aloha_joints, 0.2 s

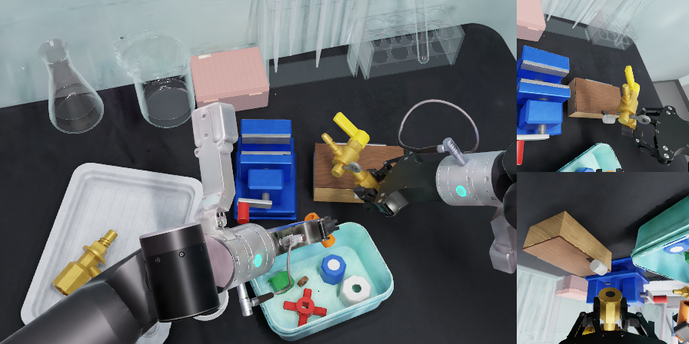R joints 98 54 -127 -95 -96 -15 -3, 512 -152 116, 48 47 -74, -74 67 -6, 23. L joints -49 29 68 -98 -112 22 35, 456 -67 128, 43 -63 -64, -23 -77 60, 17. Camera 98 59 852, 52 -8 -85, -15 -99 0
[-0.850, 0.508, 1.189, -1.702, -1.960, 0.377, 0.619, 0.24, 1.707, 0.939, -2.216, -1.664, -1.669, -0.260, -0.053, 0.33]

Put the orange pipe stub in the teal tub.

[-0.795, 0.491, 1.235, -1.771, -1.922, 0.293, 0.736, 0.02, 1.707, 0.939, -2.216, -1.664, -1.669, -0.260, -0.053, 0.14]
